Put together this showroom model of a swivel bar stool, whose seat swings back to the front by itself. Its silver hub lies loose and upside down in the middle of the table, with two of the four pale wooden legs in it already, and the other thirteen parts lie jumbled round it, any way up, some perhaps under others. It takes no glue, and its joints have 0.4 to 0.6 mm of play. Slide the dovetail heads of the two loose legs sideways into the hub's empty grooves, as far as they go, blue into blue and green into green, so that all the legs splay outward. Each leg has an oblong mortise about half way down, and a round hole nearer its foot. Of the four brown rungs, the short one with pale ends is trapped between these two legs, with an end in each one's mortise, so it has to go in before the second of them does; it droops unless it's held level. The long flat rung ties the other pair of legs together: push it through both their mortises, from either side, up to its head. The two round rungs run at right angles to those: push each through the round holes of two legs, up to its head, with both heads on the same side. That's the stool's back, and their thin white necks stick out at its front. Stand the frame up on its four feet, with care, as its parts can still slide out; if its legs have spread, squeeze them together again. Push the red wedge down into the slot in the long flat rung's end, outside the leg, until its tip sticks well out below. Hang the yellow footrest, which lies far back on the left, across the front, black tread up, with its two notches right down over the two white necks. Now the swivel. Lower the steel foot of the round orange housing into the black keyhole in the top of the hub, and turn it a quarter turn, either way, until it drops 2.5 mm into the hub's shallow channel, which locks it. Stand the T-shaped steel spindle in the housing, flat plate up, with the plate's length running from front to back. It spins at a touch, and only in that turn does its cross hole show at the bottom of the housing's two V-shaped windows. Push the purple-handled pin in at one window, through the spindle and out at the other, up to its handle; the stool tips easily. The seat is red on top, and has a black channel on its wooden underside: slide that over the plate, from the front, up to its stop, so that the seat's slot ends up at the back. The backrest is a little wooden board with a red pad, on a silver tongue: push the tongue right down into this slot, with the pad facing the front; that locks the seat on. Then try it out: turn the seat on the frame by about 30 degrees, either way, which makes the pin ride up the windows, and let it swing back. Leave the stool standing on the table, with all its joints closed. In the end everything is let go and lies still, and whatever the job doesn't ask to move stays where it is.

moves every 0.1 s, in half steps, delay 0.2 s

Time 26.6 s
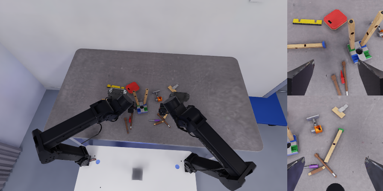C560 R540688338507576564600499490088 L473693348509577564599498487065

R520502497 L565536513508512498493
R520502497 L565536511508512498487
R518502497 L566538509508512498488
R518502497 L562538507508512498493
R508502498 L560540503508512498487
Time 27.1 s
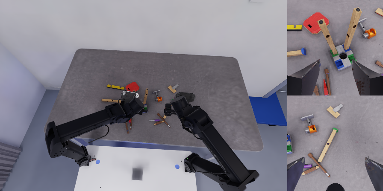C560 R546688337507576564599499490088 L488702350516573567598498479045

L564542501510514496488
R494502500 L562544499508514496493
R494502502 L562544497508512498500
R494502500 L562544493508512498500
L558546491508512498500
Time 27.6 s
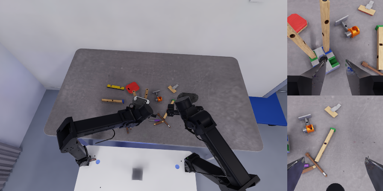C560 R548688337506576564600499491088 L504713350525568569595497468029

L558546491508512496500
L560546491508512496500
L558546491508512496500
L558544493508512498500
L562542497508512498500
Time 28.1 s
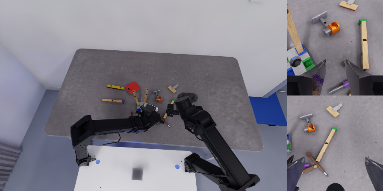C560 R548688337506576564600500492088 L516724347532564569592497461029

L562538497508510498500
L558532505506508496500
L549524514504506498500
L541520516
L533518515
